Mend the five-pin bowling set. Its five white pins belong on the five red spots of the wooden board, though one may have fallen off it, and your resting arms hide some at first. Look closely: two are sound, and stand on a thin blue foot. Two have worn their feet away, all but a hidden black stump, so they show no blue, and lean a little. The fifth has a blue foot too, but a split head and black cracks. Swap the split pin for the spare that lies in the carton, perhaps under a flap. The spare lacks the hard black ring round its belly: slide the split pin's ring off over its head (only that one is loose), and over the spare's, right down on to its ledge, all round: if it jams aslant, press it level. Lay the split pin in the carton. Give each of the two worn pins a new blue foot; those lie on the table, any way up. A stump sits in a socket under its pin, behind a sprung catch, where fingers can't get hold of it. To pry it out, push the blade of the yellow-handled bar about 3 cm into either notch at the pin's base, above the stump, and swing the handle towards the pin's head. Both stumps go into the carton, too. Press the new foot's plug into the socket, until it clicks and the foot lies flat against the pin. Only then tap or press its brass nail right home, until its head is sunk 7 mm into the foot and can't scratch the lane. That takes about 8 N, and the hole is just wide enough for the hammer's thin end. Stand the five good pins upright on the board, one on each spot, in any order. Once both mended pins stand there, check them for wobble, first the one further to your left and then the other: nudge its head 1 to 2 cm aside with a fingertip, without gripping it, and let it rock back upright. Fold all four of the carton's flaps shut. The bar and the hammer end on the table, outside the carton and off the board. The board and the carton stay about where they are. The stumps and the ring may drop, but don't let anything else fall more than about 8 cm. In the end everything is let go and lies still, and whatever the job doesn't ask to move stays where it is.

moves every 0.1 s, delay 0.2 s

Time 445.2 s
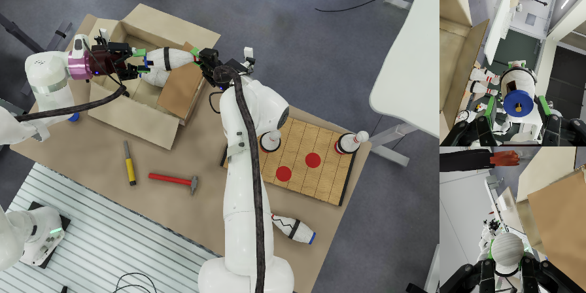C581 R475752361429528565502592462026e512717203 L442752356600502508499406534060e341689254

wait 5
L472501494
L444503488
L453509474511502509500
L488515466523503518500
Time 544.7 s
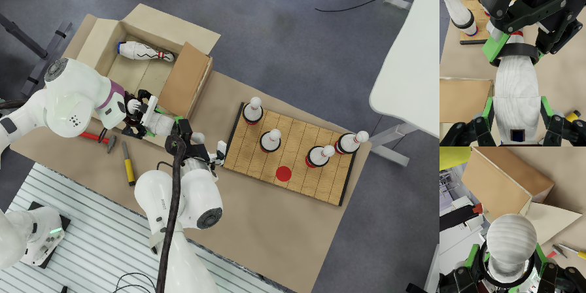C581 R462761307469555578481576438072e499688160 L452764307552583481467500406065e333684236

L515499497
L517501496
L516501496
L511500498
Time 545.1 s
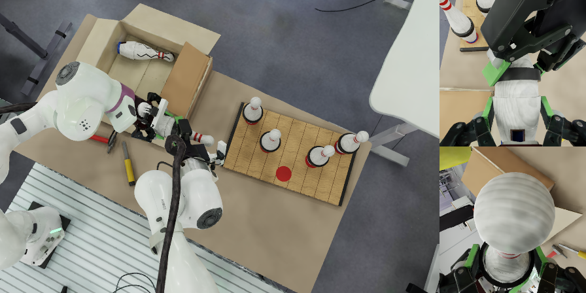C581 R462761307469555578481576438072e499688160 L457763305552583482467500406065e336685238

L508500498
L508500499
L509500498
L508500498
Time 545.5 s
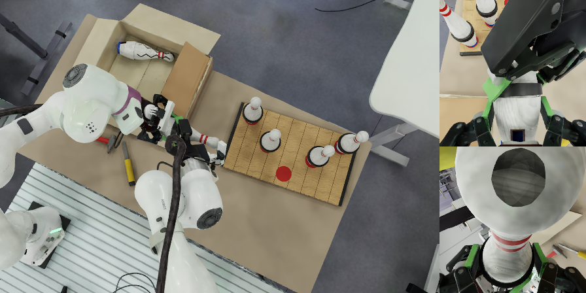C581 R462761307469555578481576438072e499688160 L460763305552583482467500405065e337685239

R497500500 L506500497
R496499500 L502500498
R496499500 L499500499
R496499500 L497500500
R497499500 L498500501
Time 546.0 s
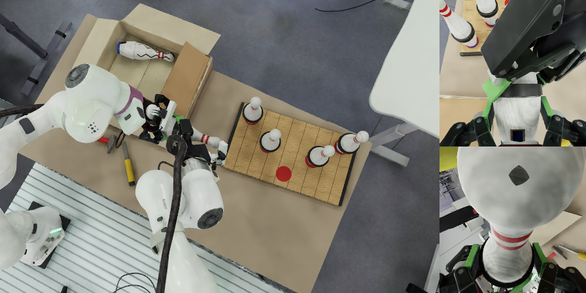C581 R463761307469555578481576438072e499688160 L460763305552584482467500405065e338685239

hold
hold
hold
hold
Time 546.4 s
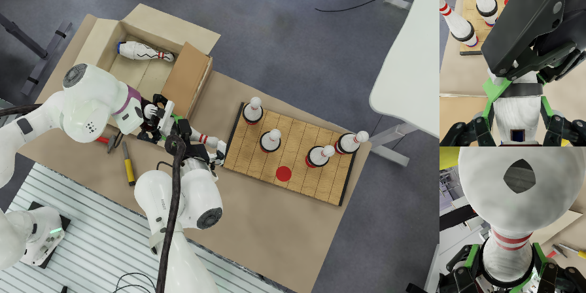C581 R462761307469555578481576438072e499688160 L460763305552584482467500406065e337685239

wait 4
L503500499
L505500498
L505500498
L503499498
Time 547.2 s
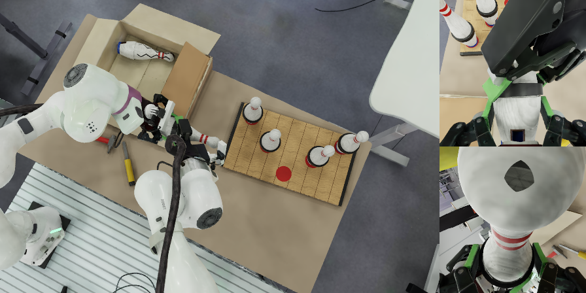C581 R462761307469555578481576438072e499688160 L460764305552583482467500406065e338685239

R497499500 L502499498
R497499500 L502499498
R497499500 L502499498
R497499500 L502499498
R497499500 L502499498
R497499500 L502499498
R497499500500499501514 L502499498
R497499500500499501511 L502499498
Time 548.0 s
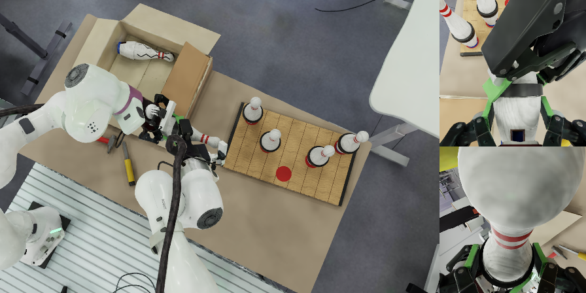C581 R463761307470555578481577438072e499688160 L461764305552583482467500406065e338685239

R497499500500499501511 L502499498
R501500500500500500506
R503501500 L498500501
hold
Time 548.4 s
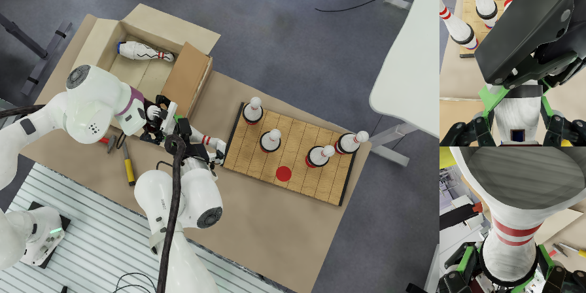C581 R461761307468555577481576438083e499688160 L462763304552583482467500406065e338685239

hold
hold
hold
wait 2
R514499494501499502500
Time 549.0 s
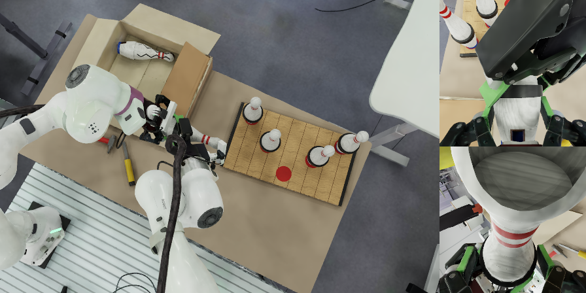C581 R462761307468555577481576438083e500688159 L461763304552583482467500406065e338685239

R527499489501497503500
R522497491501497502500
R516498492500498502500
R513501492500498501500
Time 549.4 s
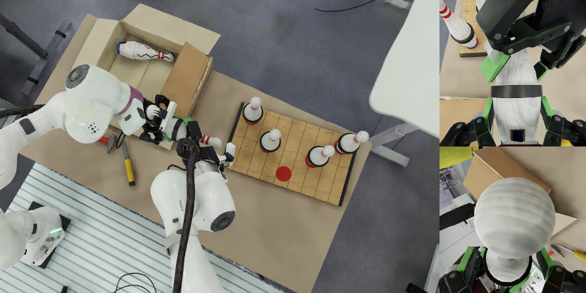C581 R471760304464553577481576439083e501687155 L461763304552583482467500406065e338685239

R522499491501498502500
R513498495
R507500496501499501500
R506501497
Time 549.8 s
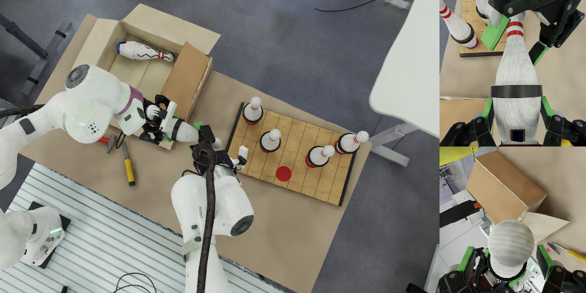C581 R477760301462552577480576438083e503686150 L461763304552583482467500406065e338685239

R511499497500499501500
R508499497
R506500497500499501500
R506500497
